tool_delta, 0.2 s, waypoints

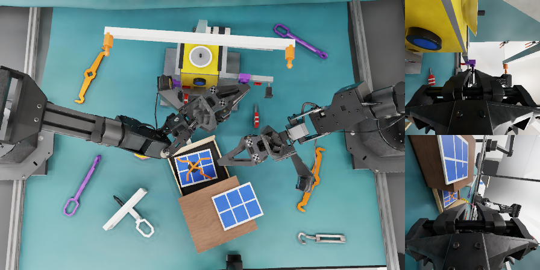R 55 649 73, -87 33 -36, -29 -94 -18, 24. L 87 617 221, 81 0 59, 1 -100 -1, 8. Camera 778, 0 98 20, 100 0 0

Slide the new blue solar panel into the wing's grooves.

R540502468474524494500 L502484497502500502492
